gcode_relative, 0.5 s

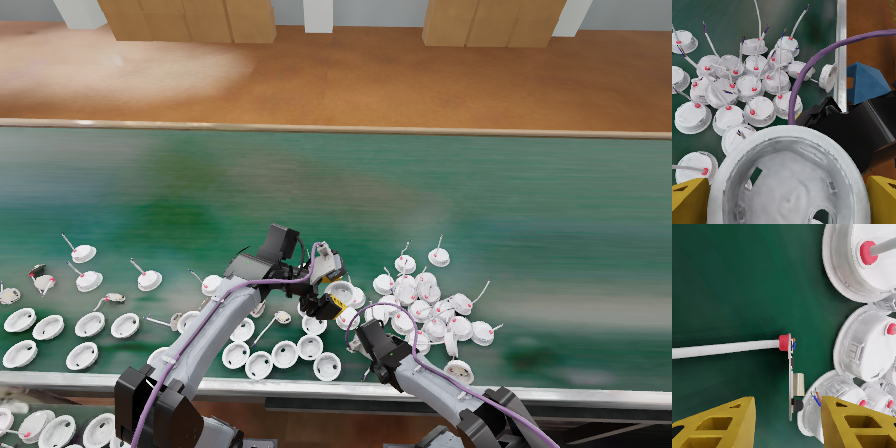R 248 -155 49, 51 -19 -84, 75 -37 54, 30. L 287 -11 282, 8 -84 -54, -97 -18 13, 73. Camera -72 -12 902, 68 2 -74, 3 -100 1

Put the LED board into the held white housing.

T1 G91 G1 X0.0 Y-0.1 Z-0.2 A-0.1 B0.3 C-0.1 S30.0
T2 G91 G1 X0.0 Y0.0 Z0.0 A0.0 B0.0 C0.0 S59.7
